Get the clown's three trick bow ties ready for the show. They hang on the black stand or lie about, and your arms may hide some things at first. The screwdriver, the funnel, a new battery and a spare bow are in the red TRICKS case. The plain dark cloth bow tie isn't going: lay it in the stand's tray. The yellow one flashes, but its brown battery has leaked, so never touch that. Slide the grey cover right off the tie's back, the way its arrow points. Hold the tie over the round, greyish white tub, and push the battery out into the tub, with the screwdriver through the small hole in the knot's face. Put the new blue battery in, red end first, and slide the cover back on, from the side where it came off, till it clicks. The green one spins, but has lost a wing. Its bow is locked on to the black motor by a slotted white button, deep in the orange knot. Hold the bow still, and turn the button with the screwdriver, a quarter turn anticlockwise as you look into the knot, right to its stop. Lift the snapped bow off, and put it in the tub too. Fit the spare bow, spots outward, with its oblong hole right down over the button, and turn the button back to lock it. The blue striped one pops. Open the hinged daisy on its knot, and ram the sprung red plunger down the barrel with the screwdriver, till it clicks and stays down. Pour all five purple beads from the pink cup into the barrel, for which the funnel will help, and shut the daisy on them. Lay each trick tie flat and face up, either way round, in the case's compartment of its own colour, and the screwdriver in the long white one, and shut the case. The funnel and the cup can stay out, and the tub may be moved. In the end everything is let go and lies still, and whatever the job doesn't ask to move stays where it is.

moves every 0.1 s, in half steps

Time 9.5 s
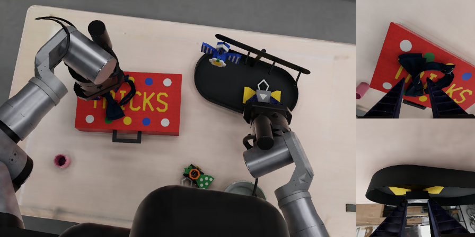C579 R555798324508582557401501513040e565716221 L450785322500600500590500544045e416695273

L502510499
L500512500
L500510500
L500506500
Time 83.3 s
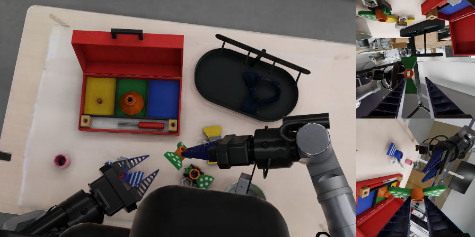C579 R501757280408539491467414460027e581710222 L483760275577528557444488582039e387694217

R546506507509496495490 L498502513499512517500
R545506505509496495490 L499500517500512519475
R559508504512490493490 L498508515499516529475
R547506509509494495490 L496500516500510519485
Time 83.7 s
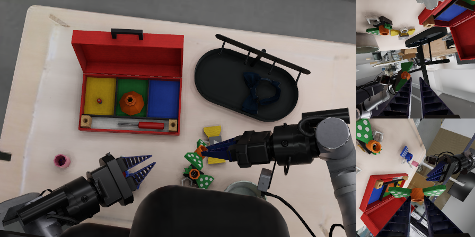C579 R512758281411544490466419452027e585707224 L483762278577541549455481587016e384690221

R545504508510496496490 L499498514499512517500
R560508506515492493490 L498508515498518527500
R546508507509496492490 L498498520503512520500
R544506506509494495490 L500500516500512519500
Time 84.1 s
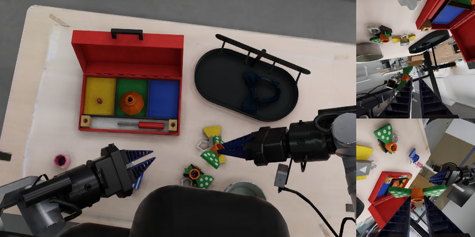C579 R521760282413548490465425444027e589705226 L482763280574553541467477591015e382688225

R560508506513490494490 L497510514496516528500
R549506507509496495490 L499498517502512518500
R545506505509496495490 L500498516502512518500
R559508504514492492490 L495508515497516530500
